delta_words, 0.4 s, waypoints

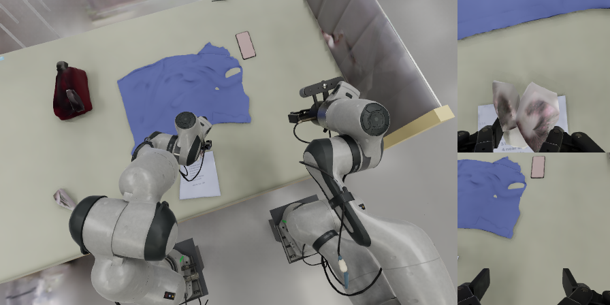R 258 822 377, -16 87 46, 95 0 31, 89. L -143 1149 331, 0 100 -1, 100 0 7, 52. Camera 1226, 0 96 27, 100 0 0

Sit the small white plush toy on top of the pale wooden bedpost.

R right 0 L right 146 down 3 away 30 tipaway 0 close 40
